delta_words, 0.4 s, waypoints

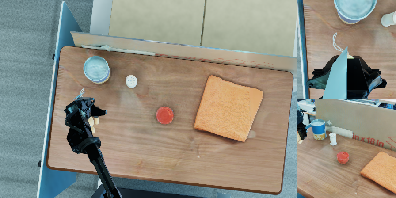R -137 1174 56, 5 99 16, 100 -4 -7, 25. Camera 1240, 1 100 7, 100 -1 0

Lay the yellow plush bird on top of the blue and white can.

R right 8 up 64 away 60 ccw 9 tipleft 1 close 3
